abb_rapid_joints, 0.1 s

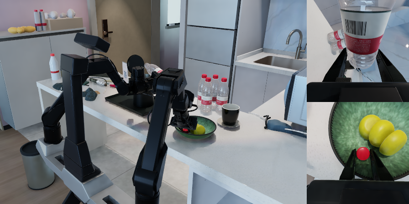R joints 21 118 -60 -9 -1 -1, 420 -158 38, 56 24 -79, 39 -92 0, 30. L joints -34 128 -71 -61 28 -72, 523 66 213, 99 -11 3, -6 -28 96, 62. Camera -481 -826 644, 66 65 -38, 70 -72 0
T_ROB_R: MoveAbsJ [21.4,118.1,-59.7,-8.7,-0.9,-0.9], vmax, fine, tool0;
T_ROB_R: g_MoveTo 30.0;
T_ROB_L: MoveAbsJ [-34.4,128.2,-71.3,-61.3,28.2,-71.8], vmax, fine, tool0;
T_ROB_L: g_MoveTo 62.1;

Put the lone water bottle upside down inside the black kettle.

T_ROB_R: g_MoveTo 0.0;
T_ROB_L: MoveAbsJ [-34.6,127.5,-73.3,-56.7,31.5,-75.4], vmax, fine, tool0;
T_ROB_L: g_MoveTo 22.0;
